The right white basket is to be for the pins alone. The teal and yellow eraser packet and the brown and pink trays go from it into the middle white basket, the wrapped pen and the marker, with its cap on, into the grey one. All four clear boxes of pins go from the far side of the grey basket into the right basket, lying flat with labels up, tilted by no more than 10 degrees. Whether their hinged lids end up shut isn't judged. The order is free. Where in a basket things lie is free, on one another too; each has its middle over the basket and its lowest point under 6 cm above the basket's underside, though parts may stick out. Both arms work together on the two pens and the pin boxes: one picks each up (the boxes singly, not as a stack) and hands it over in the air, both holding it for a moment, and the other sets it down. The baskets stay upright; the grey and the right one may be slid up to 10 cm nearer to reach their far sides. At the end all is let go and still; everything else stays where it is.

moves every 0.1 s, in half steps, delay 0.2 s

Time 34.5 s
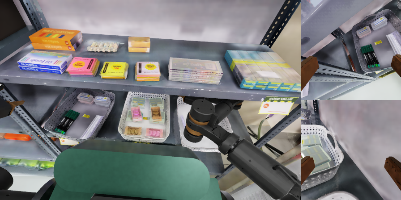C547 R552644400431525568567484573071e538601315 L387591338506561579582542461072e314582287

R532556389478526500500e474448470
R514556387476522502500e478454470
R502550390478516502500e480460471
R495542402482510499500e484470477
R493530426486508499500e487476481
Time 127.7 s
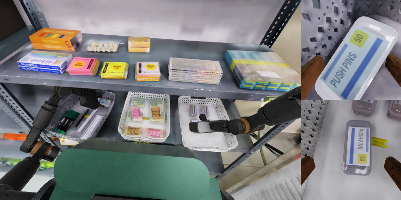C547 R566661357491583556599503512071e591529295 L432671405545582536537520409049e373663326

L500500500500498500484
L500500500500498500484
L500500500500500500485
L498494498
L498488496
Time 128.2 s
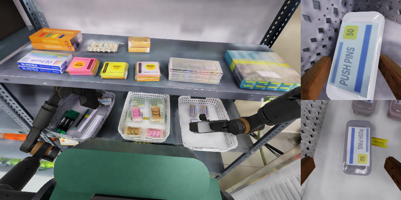C547 R566661357491583556599503512071e591529295 L432670405545581536537520409045e373663326

L498482496502496494490
L498474494503494492490
L497470490505490490490
L497464490507488485490
L499464486509484483490
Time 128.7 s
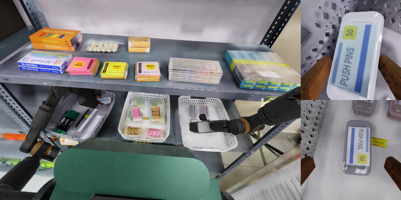C547 R566661357491583556599503512071e591529295 L432665403548578540542519411045e373664325

L499460484511482479490
L501462484511482479490
L499464486512480479490
L501468486513482481490
L501472484511484483490
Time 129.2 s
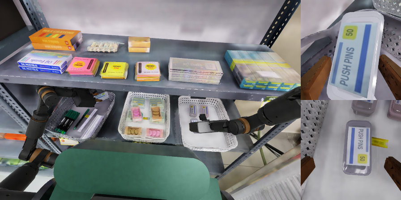C547 R566661357491583556599503512071e591529295 L431654400553563556561518423045e373670319

L503476488509486485490
L501482490507488489490
L502490494506494494490
hold
hold
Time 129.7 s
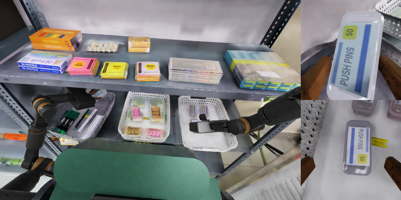C547 R566661357491583556599503512071e591529295 L431648397552552567571516432045e375676313

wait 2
L514500495500504502490e506500504
L549502482505516508490e529502508
L594502463511530515490e555504510
L630498442516542521490e577504512
L655492424522552522490e597500513
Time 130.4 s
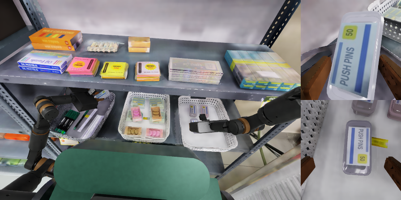C547 R566661357491583556599503512071e591529295 L441648393556553563562523425045e383677313

L666482408528558522490e609498508
L663474396532560522490e611492504
L650464391534558520490e610486500
L628460392535552517490e602482495
L607462400533546512490e585482490
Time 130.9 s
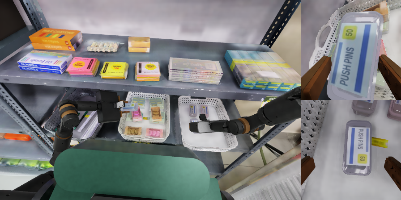C547 R566661357491583556599503512071e591529295 L483644368573554542508554416045e407676314

L577470422525534508490e564486491
L543482455514518505490e538490495
L515492483504506502490e516496499
L502498496
hold
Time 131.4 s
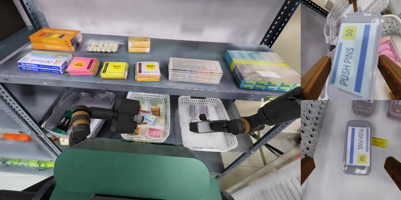C547 R566661357491583556599503512071e590529295 L501638351579553532483568429045e423673313

hold
hold
R460468507513476489500e458484471
R386412508536434467500e391464414
R376410499537430461500e387468402
R439458494519466481500e442488448
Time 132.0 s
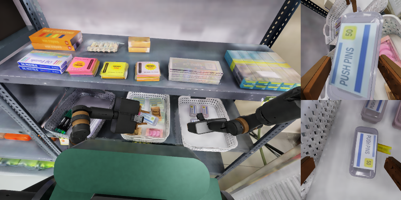C547 R555653358486577562593489535071e585527291 L501638351579553532482568429045e423673313

R490494499504494498500
hold
hold
hold
R456488497507480491500e473500484
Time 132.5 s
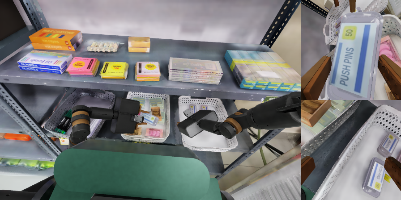C547 R547647357482572566585478547071e570524278 L501638351579553532482568429044e423673313

R358468482524440474500e418506450
R296470453533412463500e384516426
R338488446526430470500e409518438
R434502471511472487500e462510475
R490502495
hold
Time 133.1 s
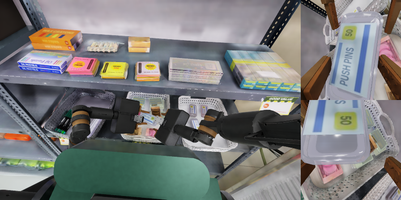C547 R512642349462565566544450575071e555526268 L501638351579553532482568429044e423673313

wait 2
R492494497
R486488495
R482484495500498498500
R478480496
R486488499500500500460
